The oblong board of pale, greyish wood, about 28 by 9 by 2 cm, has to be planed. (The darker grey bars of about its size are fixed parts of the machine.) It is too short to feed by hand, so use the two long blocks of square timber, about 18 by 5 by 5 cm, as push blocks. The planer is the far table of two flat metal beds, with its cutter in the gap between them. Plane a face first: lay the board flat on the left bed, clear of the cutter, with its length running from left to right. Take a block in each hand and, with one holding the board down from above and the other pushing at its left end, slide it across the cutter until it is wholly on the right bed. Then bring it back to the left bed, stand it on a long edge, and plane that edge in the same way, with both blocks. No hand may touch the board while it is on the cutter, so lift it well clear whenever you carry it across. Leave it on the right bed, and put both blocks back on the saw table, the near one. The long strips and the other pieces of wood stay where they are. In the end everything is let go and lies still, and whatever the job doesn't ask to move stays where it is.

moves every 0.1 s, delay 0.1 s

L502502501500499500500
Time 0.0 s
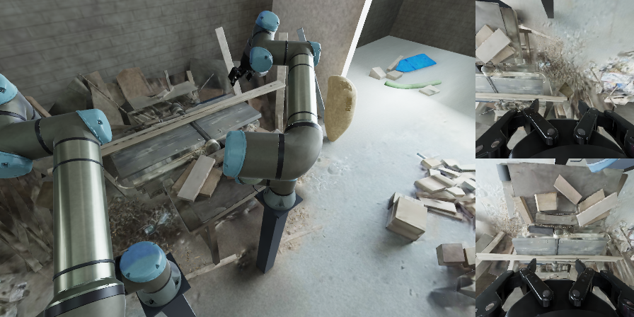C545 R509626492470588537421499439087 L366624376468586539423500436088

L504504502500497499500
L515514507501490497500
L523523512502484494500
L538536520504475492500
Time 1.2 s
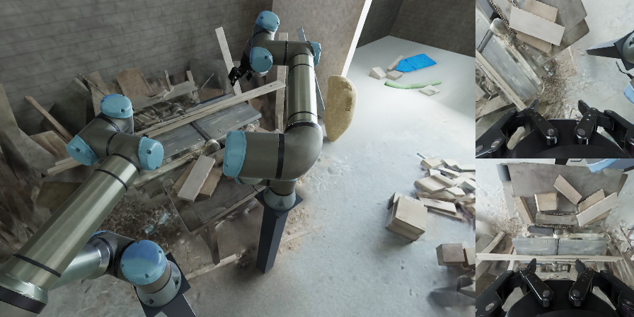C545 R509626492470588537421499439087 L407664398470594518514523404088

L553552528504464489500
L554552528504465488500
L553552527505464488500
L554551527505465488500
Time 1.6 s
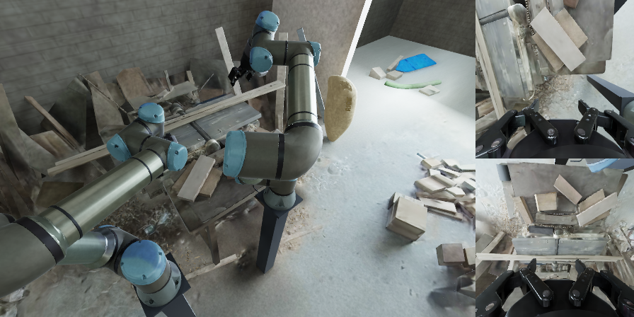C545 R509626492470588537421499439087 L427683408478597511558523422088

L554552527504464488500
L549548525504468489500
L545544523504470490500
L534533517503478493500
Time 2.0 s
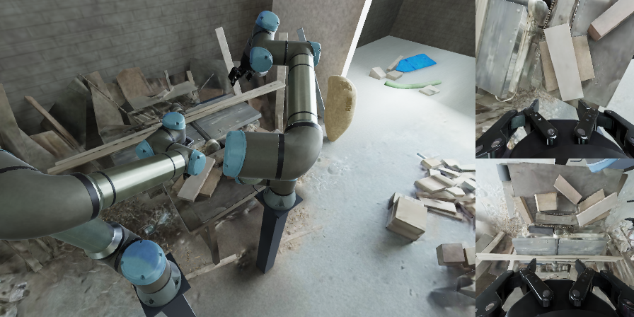C545 R509626492470588537421499439087 L445700418487599509587516454088

L526525513502483494500
L514513507501491497500
L507508504500495498500
L502503501
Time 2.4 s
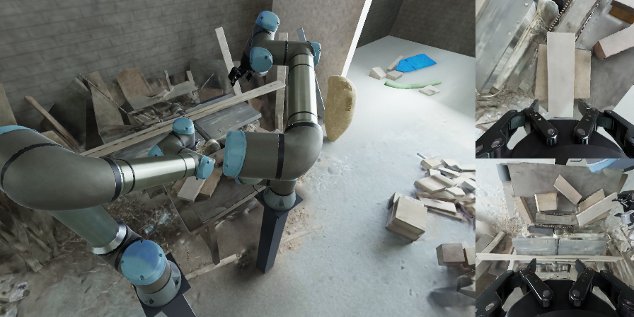C545 R509626492470588537421499439087 L452707421491599509594512469088

hold
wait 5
L501502500501500501500
L502505500
L503517499501500503500
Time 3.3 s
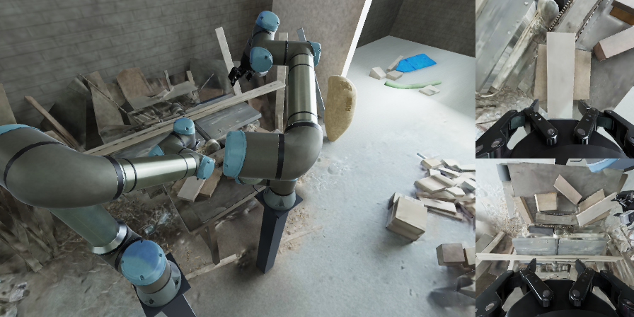C545 R509626492470588537421499439087 L452708422491599510594512469088

L504526499501499504500
L503533500501499503500
L502533501
L500529501
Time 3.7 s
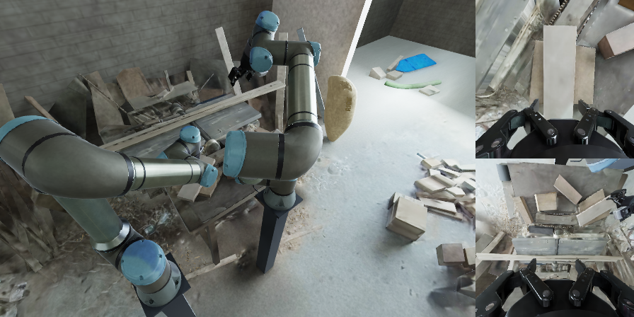C545 R509626492470588537421499439087 L454718422488599511594515470088

L500524500
L499515500
L497510500
L495504501
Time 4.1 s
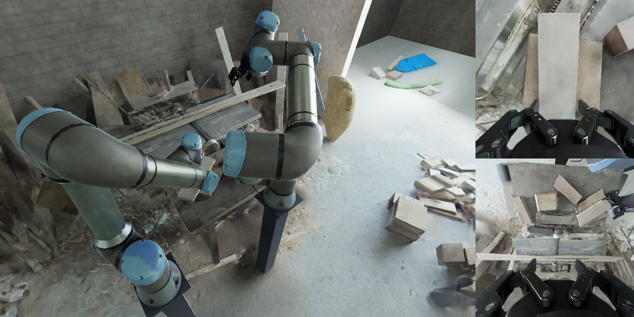C545 R509626492470588537421499439087 L454724422488599511594515470088

L494502501
L495500501
L498500500
L500503500498501496500
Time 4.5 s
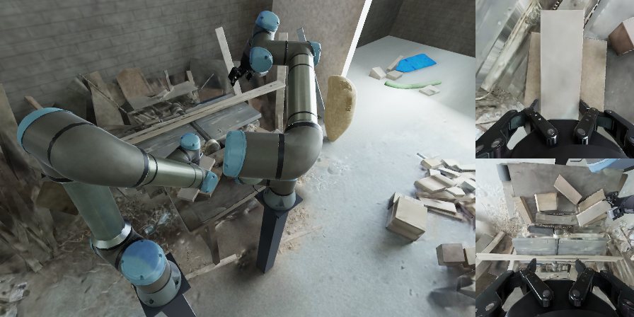C545 R509626492470588537421499439087 L452725423488599511594515470088

L501507500497501492500
L500509500496501489500
L500509500497501489500
L500506500498501493500
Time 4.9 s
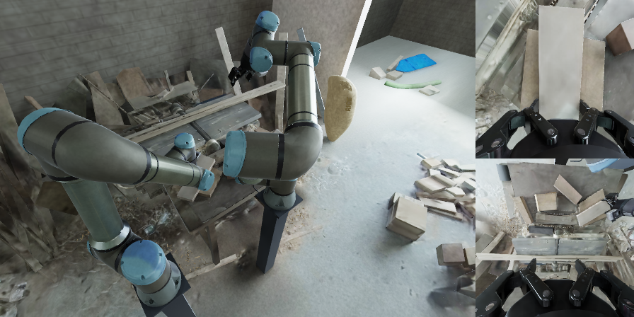C545 R509626492470588537421499439087 L452728423499600507595503469088

L500503500499500496500
L500501499499500500460
L499500500499500500460
L500500500500500500460
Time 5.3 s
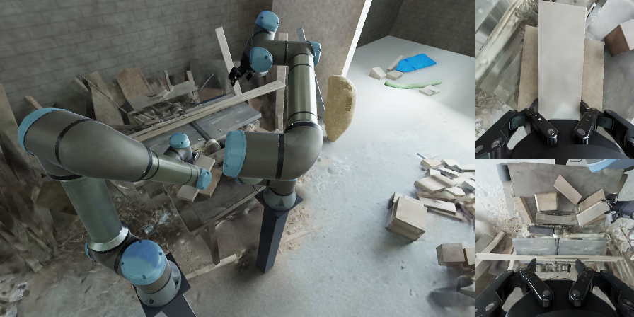C545 R509626492470588537421499439087 L452728423502600506595500469085

L500500499500500500460
L500500499500500500460
L500500499500500500460
hold
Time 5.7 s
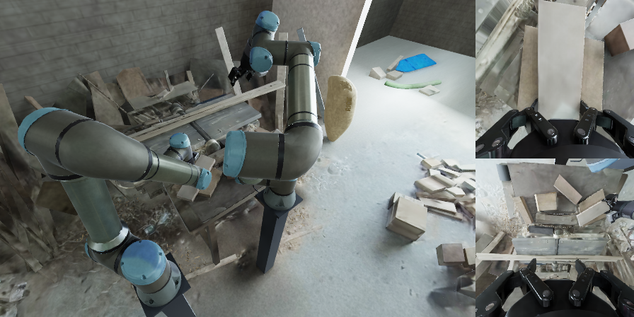C545 R509626492470588537421499439087 L452728423502600506595500469085

hold
hold
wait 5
L500492500
L500484500
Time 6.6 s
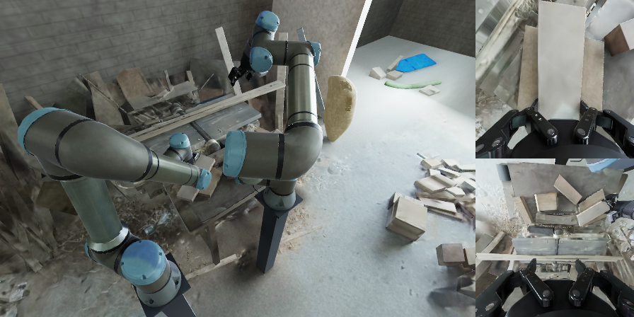C545 R509626492470588537421499439087 L452728423502600506595500469085

L500466501
L500454502
L496449509500502500490
L492453516500503500490
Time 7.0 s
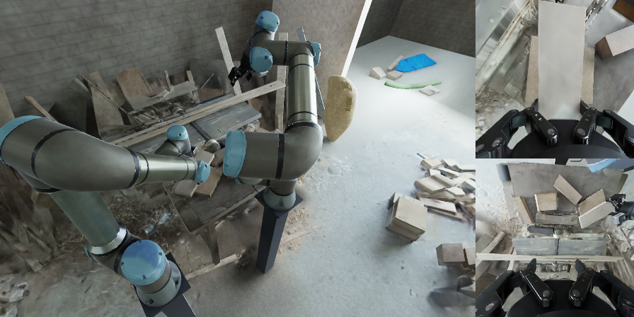C545 R509626492470588537421499439087 L452714423502600506595500468085

L480467535500507501490
L471477548500509501490
L461491563499512501490
L458496568498512501490
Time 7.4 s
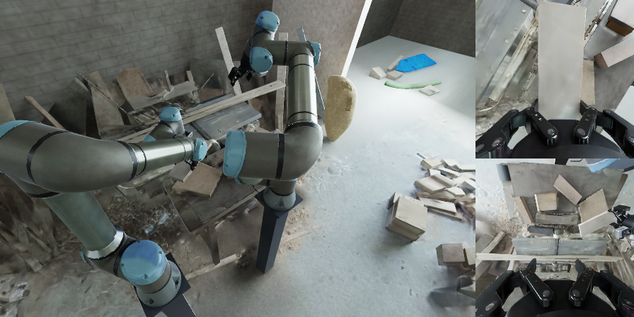C545 R509626492470588537421499439087 L442704439502600505591500459085

L456501571498513501490
L455501571499514501490
L455501571499514501490
L455500572499514501490
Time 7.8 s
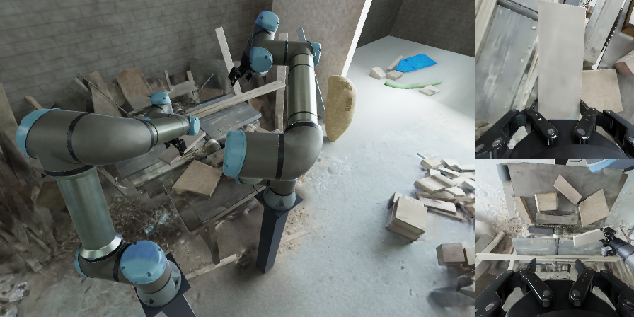C545 R509626492470588537421499439087 L426704465501600503583501444085

L456500572498513501490
L455501572499514501490
L457502569499513501490
L457503567499513501490
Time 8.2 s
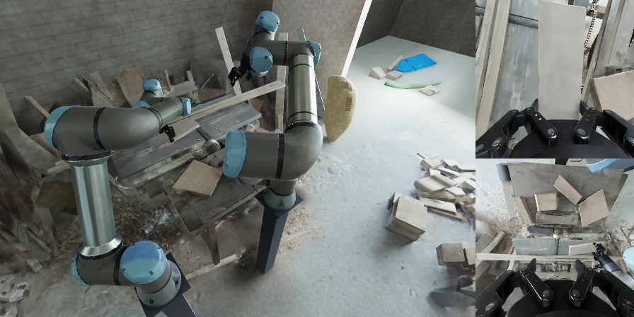C545 R509626492470588537421499439087 L410704491501600501572501430085

L464508557498511501490
L469514549499509501490
L481529531499506500490
L487539521500504500490
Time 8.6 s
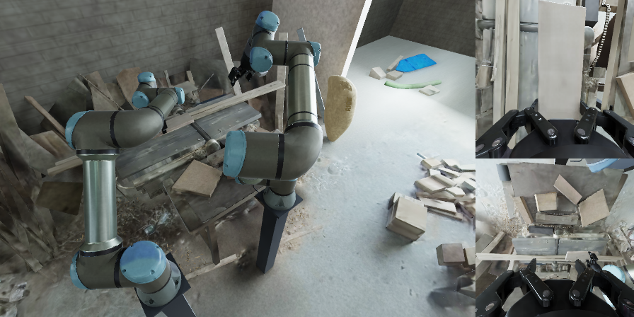C545 R509626492470588537421499439087 L398708509500600500563500422085

L495550509
L497553505
L499553501
L500551500
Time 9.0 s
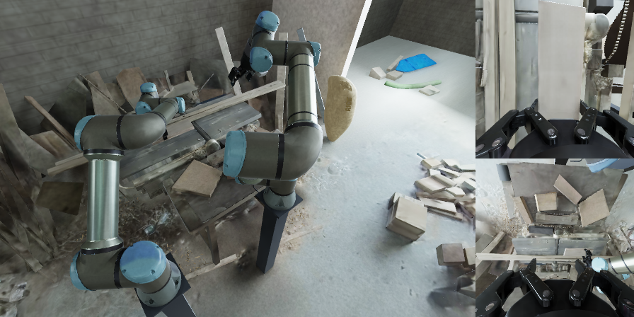C545 R509626492470588537421499439087 L397727512500600500562500421085

L500542500
L500534500
L500521500
L500514500
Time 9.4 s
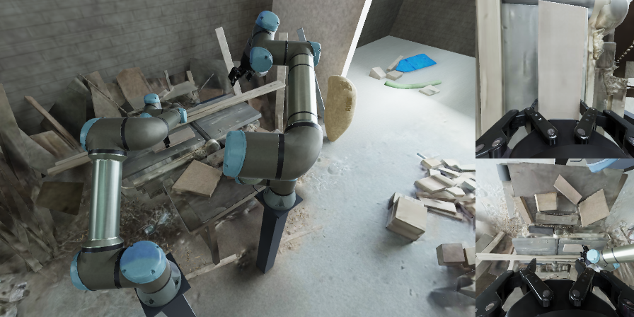C545 R509626492470588537421499439087 L397739512500600500562500421085

L500506500
L500503500
hold
hold
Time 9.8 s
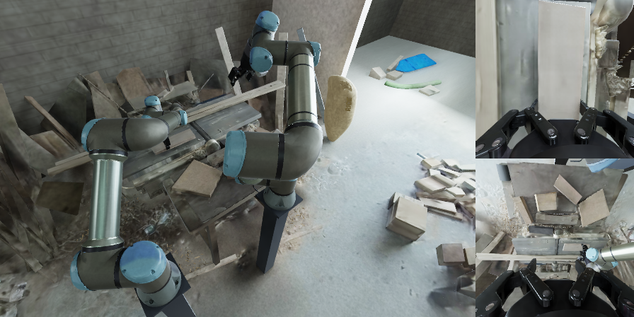C545 R509626492470588537421499439087 L397741512500600500562500421085

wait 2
L500504501
L500507501
L500512500500499500490
L500514500
L500512499
L500508500
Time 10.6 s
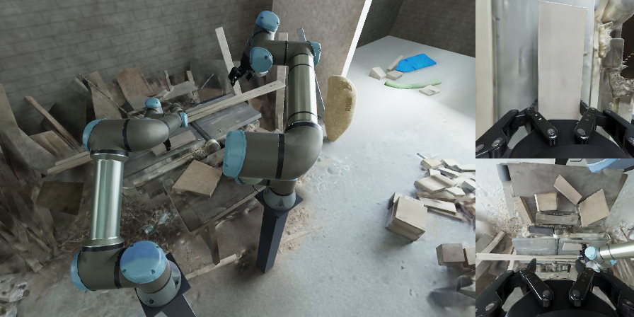C545 R509626492470588537421499439087 L397745512500600500562500422085

L500504500500499500514
L500503500
hold
hold
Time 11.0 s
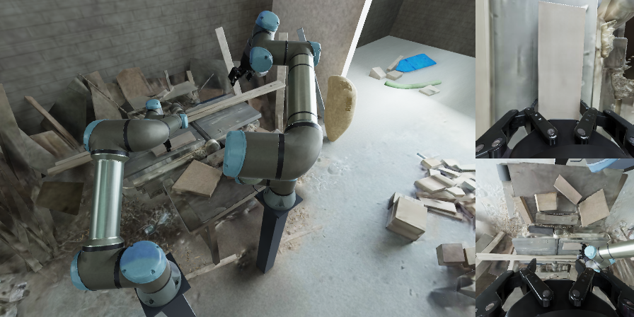C545 R509626492470588537421499439087 L397746512500600500563500422087

hold
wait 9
L500499500
R501503501 L500491500
R503505502 L500483500
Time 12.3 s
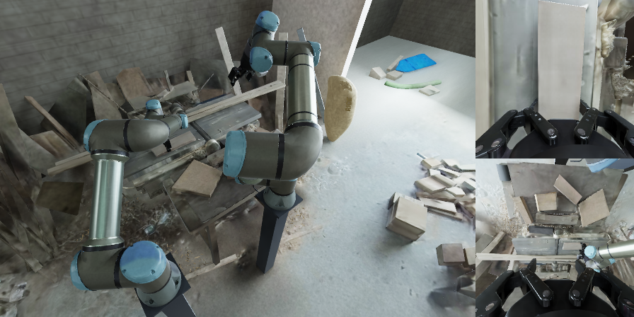C545 R509626492470588537421499439087 L397746511500600500563500422087

R510519506498498498500 L505462498500501500500
R517530509497497497500 L510447496501502499500
R526548515496495495500 L528436485502505497500
R532557518496495495500 L541436477502507496500
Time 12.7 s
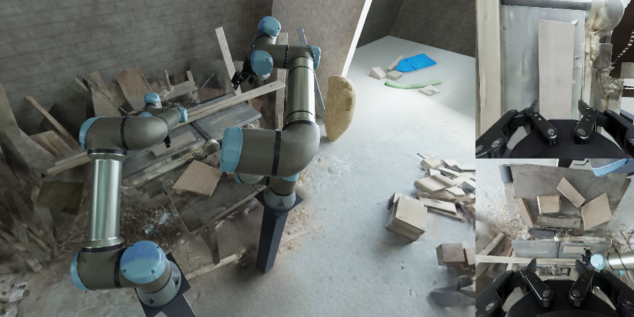C545 R515636495471590534423500436087 L400731509501600500561499421087

R536566520495494494490 L557439467502509495500
R537567520494494494490 L563443464503510494500
R537568520494494494490 L569458460503511493500
R537567520494494494500 L569468461504511493500
